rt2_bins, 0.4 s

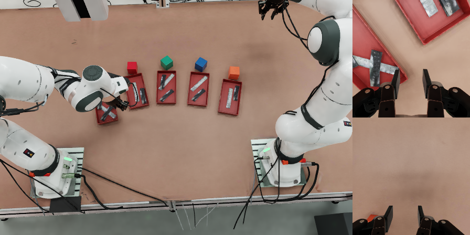R 621 -515 249, 0 0 -100, -1 -100 0, 44. L 249 227 86, 8 -6 -100, -38 -92 3, 37. Camera -308 -25 1214, 40 -2 -92, -5 -100 0

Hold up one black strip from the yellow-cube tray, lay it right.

0 128 128 128 128 128 128 126 126 178 111 140 139 120 147
